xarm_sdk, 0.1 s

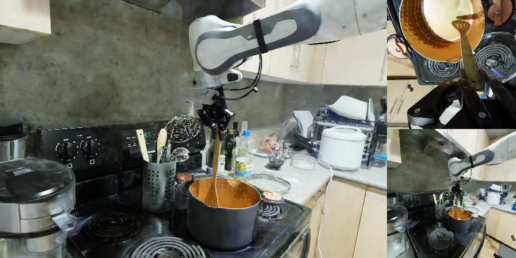R 597 -107 296, -3 -32 -95, 100 -8 0, 25. Camera 204 517 440, 61 -77 -17, -77 -63 6
arm.set_servo_cartesian([597.1, -107.0, 295.7, 180.0, 18.6, 85.1])
arm.set_gripper_position(244)

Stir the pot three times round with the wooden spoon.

arm.set_servo_cartesian([597.3, -85.8, 295.1, 180.1, 18.3, 85.3])
arm.set_gripper_position(0)
